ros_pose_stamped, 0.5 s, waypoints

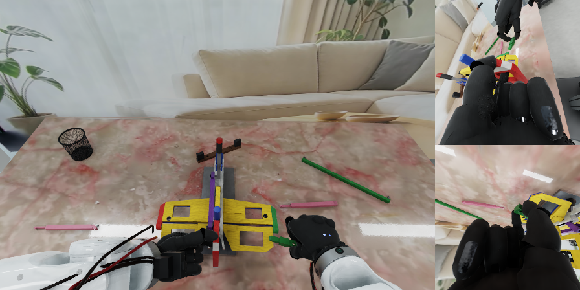R 311 -195 116, 11 50 -86, -95 31 6, 13, tips 6 -145 184, 13 -156 179, -26 -133 97, -14 -131 88, 7 -125 77. L 290 -10 190, 34 -94 2, 2 -2 -100, 26, tips -43 131 192, -34 153 185, -41 124 94, -31 126 85, -12 122 85. Camera 96 -12 689, 68 -1 -73, 0 -100 1
right_pose: {position: {x: 0.3114, y: -0.1955, z: 0.1160}, orientation: {x: -0.559, y: 0.786, z: 0.177, w: 0.197}}
right_gripper: {position: 0.0130}
right_thumb: {thumb_x: 0.0062, thumb_y: -0.1445, thumb_z: 0.1845}
right_index: {index_x: 0.0130, index_y: -0.1557, index_z: 0.1791}
right_middle: {middle_x: -0.0261, middle_y: -0.1332, middle_z: 0.0966}
right_ring: {ring_x: -0.0136, ring_y: -0.1306, ring_z: 0.0878}
right_little: {little_x: 0.0073, little_y: -0.1250, little_z: 0.0769}
left_pose: {position: {x: 0.2903, y: -0.0101, z: 0.1896}, orientation: {x: -0.118, y: 0.689, z: -0.703, w: 0.128}}
left_gripper: {position: 0.0264}
left_thumb: {thumb_x: -0.0429, thumb_y: 0.1313, thumb_z: 0.1923}
left_index: {index_x: -0.0344, index_y: 0.1526, index_z: 0.1848}
left_middle: {middle_x: -0.0407, middle_y: 0.1237, middle_z: 0.0936}
left_ring: {ring_x: -0.0306, ring_y: 0.1257, ring_z: 0.0852}
left_little: {little_x: -0.0120, little_y: 0.1224, little_z: 0.0847}

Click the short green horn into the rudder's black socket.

right_pose: {position: {x: 0.2953, y: -0.1323, z: 0.1333}, orientation: {x: -0.625, y: 0.731, z: 0.201, w: 0.186}}
right_gripper: {position: 0.0000}
right_thumb: {thumb_x: 0.0061, thumb_y: -0.1444, thumb_z: 0.1846}
right_index: {index_x: 0.0130, index_y: -0.1559, index_z: 0.1792}
right_ring: {ring_x: -0.0137, ring_y: -0.1307, ring_z: 0.0878}
left_gripper: {position: 0.0127}
left_thumb: {thumb_x: -0.0431, thumb_y: 0.1316, thumb_z: 0.1921}
left_index: {index_x: -0.0345, index_y: 0.1529, index_z: 0.1849}
left_ring: {ring_x: -0.0307, ring_y: 0.1258, ring_z: 0.0851}
left_little: {little_x: -0.0120, little_y: 0.1225, little_z: 0.0847}
